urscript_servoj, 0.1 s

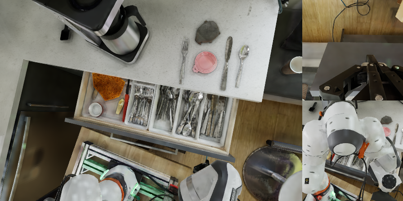R joints -64 15 7 -152 68 164 -132, 215 -337 -75, 30 4 -95, -14 99 0, 0. Camera 384 -153 753, 1 18 -98, 33 -93 -16
servoj([-1.1104, 0.2536, 0.1156, -2.6478, 1.1815, 2.8538, -2.3084])
rq_move(255)

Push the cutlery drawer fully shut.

servoj([-1.1078, 0.2524, 0.1163, -2.6494, 1.1804, 2.8538, -2.3026])
